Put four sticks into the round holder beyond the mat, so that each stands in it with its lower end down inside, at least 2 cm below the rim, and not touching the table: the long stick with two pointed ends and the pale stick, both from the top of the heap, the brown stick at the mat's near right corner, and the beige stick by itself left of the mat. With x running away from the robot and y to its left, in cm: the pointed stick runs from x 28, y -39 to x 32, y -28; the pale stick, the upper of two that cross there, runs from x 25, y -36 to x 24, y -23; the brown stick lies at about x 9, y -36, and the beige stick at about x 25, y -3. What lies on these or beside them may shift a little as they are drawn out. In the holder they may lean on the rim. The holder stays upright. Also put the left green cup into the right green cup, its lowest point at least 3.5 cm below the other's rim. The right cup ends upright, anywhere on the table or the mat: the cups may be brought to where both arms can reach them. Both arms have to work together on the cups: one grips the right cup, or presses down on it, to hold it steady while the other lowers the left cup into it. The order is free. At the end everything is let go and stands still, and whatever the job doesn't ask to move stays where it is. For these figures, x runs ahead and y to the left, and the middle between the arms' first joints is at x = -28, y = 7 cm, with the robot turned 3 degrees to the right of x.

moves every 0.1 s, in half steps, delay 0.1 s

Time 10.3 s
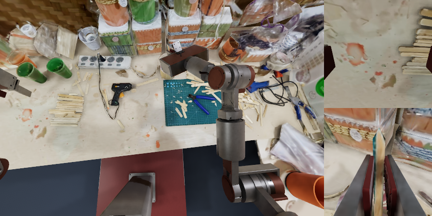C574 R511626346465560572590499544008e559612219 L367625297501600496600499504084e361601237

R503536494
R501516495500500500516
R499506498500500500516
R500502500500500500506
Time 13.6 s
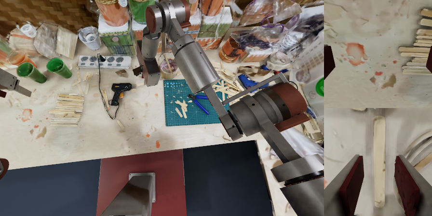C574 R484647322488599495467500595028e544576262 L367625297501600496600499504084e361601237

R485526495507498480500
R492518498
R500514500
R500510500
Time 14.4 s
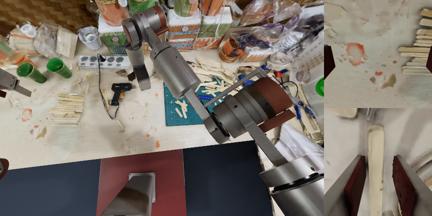C574 R482652322500600501467499594022e535573260 L367625297501600496600499504084e361601237

R500502500500500500491
R499502498500500500492e491500496
R500498500500500500493
R501500497500500500494
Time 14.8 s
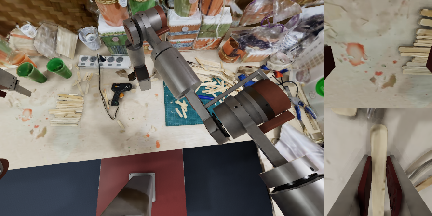C574 R482652322500600501467499594012e535574260 L367625297501600496600499504084e361601237

R500500500500500500495
R500502500499500498495
R500500500500500500506
hold
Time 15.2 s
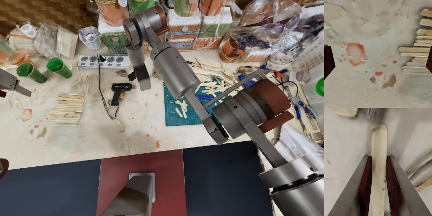C574 R482652322500600501467499594012e535574260 L367625297501600496600499504084e361601237

hold
hold
hold
R500466500
R500432500
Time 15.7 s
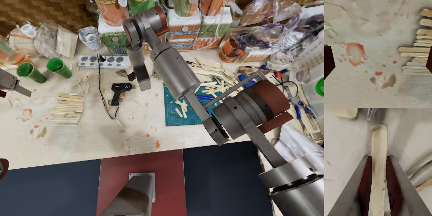C574 R482651322500600501467499594012e535574260 L367625297501600496600499504084e361601237

R501414502499502503500
R504410500499504503500
R518424499499520514500
R529444495497534527500
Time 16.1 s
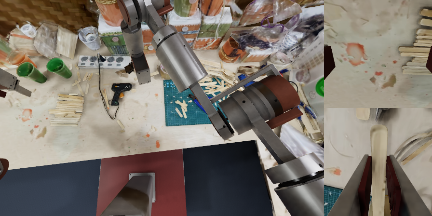C574 R482633322497600501471498596012e539573262 L367625297501600496600499504084e361601237

R540464493495540531500
R536472495497540532500e550562467
R536478495499540531500e544566456
R535482493502542531500
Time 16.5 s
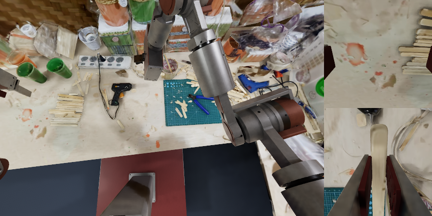C574 R489624321474597503500497600012e551584258 L367625297501600496600499504084e361601237

R534484494506540531500
R531486494505538529500
R532486495508538530500
R532488495510540529500
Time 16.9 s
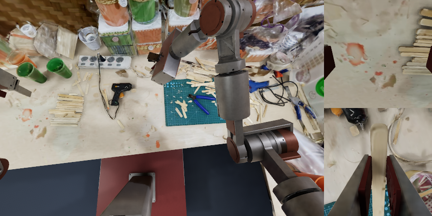C574 R496620320456588517531497595012e559597246 L367625297501600496600499504084e361601237

R528488496508536526500
R525490495507532524500
R514494497505518513500
R503502498
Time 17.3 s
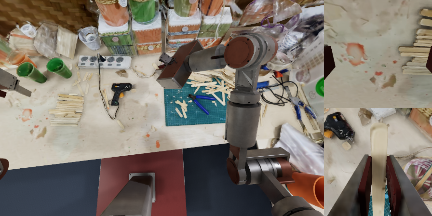C574 R501618319447578534554499584012e561607232 L367625297501600496600499504084e361601237

hold
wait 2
R512496532507516508500
R523494568513534515500
R527496584516542516500
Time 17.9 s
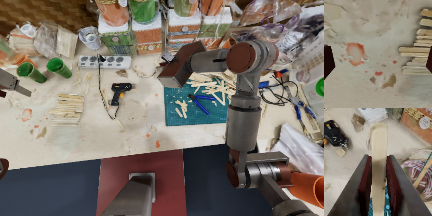C574 R502617324447573543562499579012e561608229 L367625297501600496600499504084e361601237

R527494588517544518500
R519522570512532514500
R509554552509522508500
R504564523505510504500
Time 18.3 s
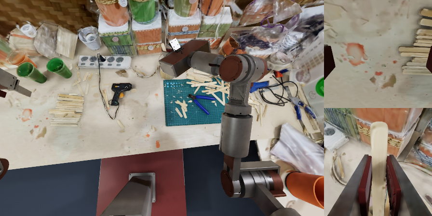C574 R507617340453562563580499560012e557610223 L367625297501600496600499504084e361601237

R503568501
R504554495
R503538494
R502520496500500500514
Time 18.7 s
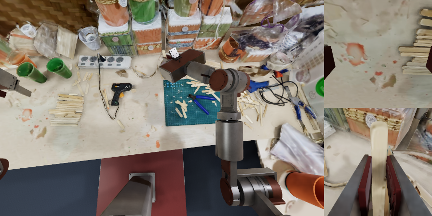C574 R508631343455560566583499556012e557613217 L367625297501600496600499504084e361601237

R501506497500500500512
R500500500
hold
hold
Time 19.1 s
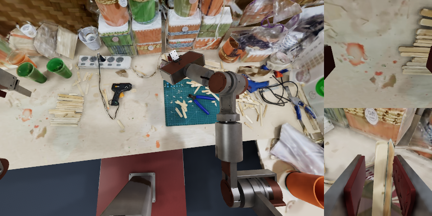C574 R508633342455560566583499556024e558613216 L367625297501600496600499504084e361601237

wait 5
R514468480
R530438460499498498500
R551450457491476489500
R567474459485458481500
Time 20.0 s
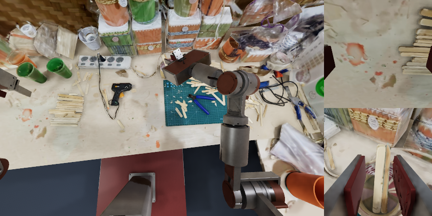C574 R512626336454562563580499560024e561613217 L367625297501600496600499504084e361601237

R569488467484454479500
R569502476483450478500
R571510480484450477500
R569514479486450476500
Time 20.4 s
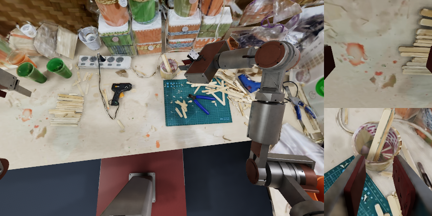C574 R527625329447577536553497585024e578607232 L367625297501600496600499504084e361601237

R568520477488450475500
R570522478491450475500
R569528479494452473500
R569532479496450472500
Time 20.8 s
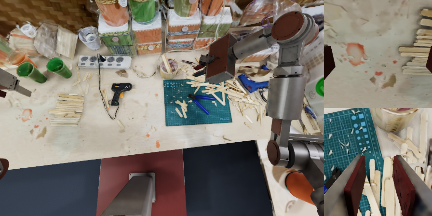C574 R541630324454588510516497599024e590597244 L367625297501600496600499504084e361601237

R562530480497454474500
R559526482499460478500
R532516491498478488500
R509504499
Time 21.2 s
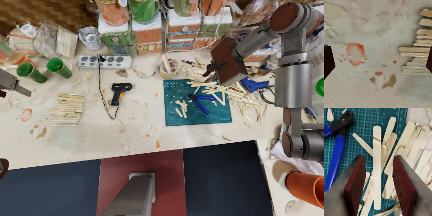C574 R553636320468595496483499599024e595592250 L367625297501600496600499504084e361601237

hold
hold
hold
R486514496503500485500
R471530494506502471500
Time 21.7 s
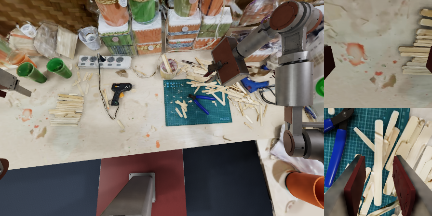C574 R554637320472596495483500598024e595591250 L367625297501600496600499504084e361601237

R461536492508500466500
R461540492506498462500
R472534495504498475500
R483530498502500487500
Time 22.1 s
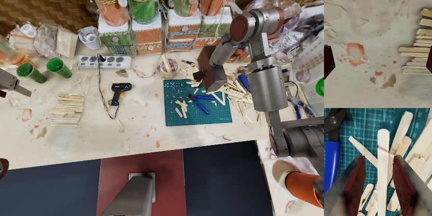C574 R547645318496600499483500598024e587593251 L367625297501600496600499504084e361601237

R495524499
R497518499
R500510500500500500476
R500502500500500500476
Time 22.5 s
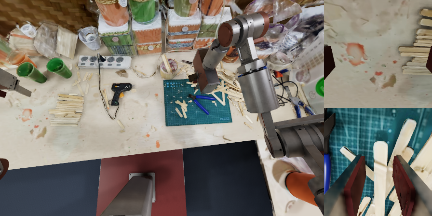C574 R545649318499600500483500599017e584594251 L367625297501600496600499504084e361601237

R500500500500500500491
R500500500500500500491
R500500500500500500491
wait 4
R498462501501502502491
R497424502500506504491
R485410506502522520491
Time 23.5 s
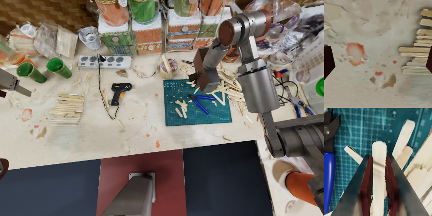C574 R545644318499600500484500599010e584594251 L367625297501600496600499504084e361601237

R477410508501534534491
R474422508503538537491
R474436508504540535491
R476448507507538535491
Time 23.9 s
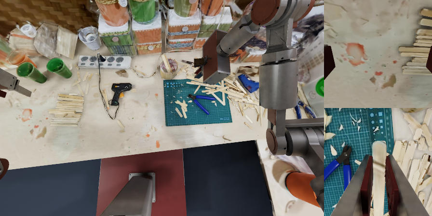C574 R540626320477597505511497599010e585593251 L367625297501600496600499504084e361601237

R476454507510538538491
R478468506511540535491
R479474507513540534491
R480478505512536532491
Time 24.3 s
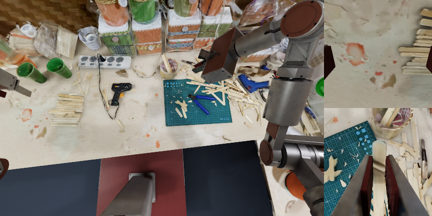C574 R535617321456587522541497591010e583600242 L367625297501600496600499504084e361601237

R481480504512534530491
R489490502507518517491
hold
hold
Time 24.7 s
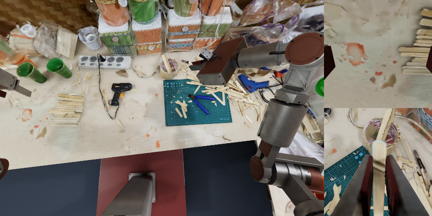C574 R532614322448577537557499582010e579607232 L367625297501600496600499504084e361601237

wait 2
R477496525505510504491
R453494550507518508491
R434492566510524510491
R424488576514528513491
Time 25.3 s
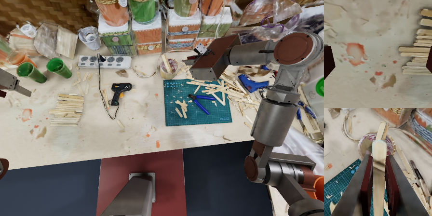C574 R526613329448573545565499576010e574607232 L367625297501600496600499504084e361601237

R422490577512528514491
R424494576511528512491
R447524553508518507491
R463552533505508504491
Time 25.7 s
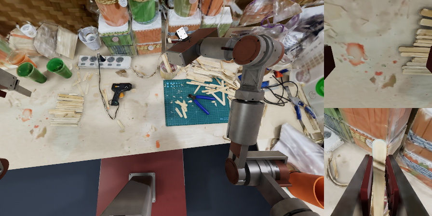C574 R510612345453564561579499562010e560607231 L367625297501600496600499504084e361601237

R486564512
R498562497
R505550493
R504534495
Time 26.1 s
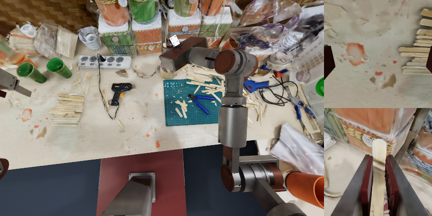C574 R508624348454563563581499559010e557608227 L367625297501600496600499504084e361601237

R503516498500500500515
R501506497500500500515
R500502500500500500507
hold
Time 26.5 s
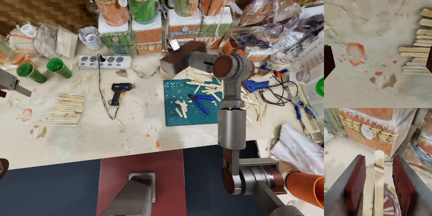C574 R508627348454563563581499559024e558609225 L367625297501600496600499504084e361601237

hold
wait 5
R514466480497504499500
R531436462497506499500
R553448467493536500500
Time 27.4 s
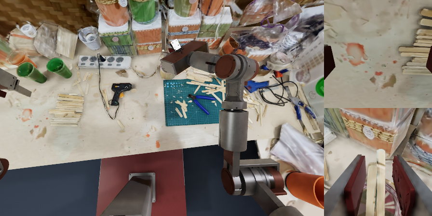C574 R510622345455563563581500558024e557610224 L367625297501600496600499504084e361601237

R571474475484568500500
R569498484480576498500
R562506492480580498500e438480508
R559508494481580499500e452472530
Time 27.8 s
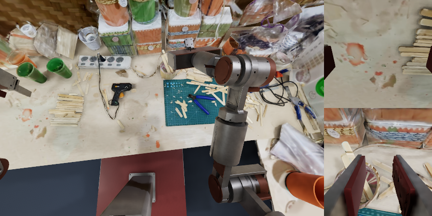C574 R524618340488571569599505512024e546608221 L367625297501600496600499504084e361601237

R562508495480580498500
R561514493482580501500
R557514495485580506500e488456567
R559524494485580511500e513458578
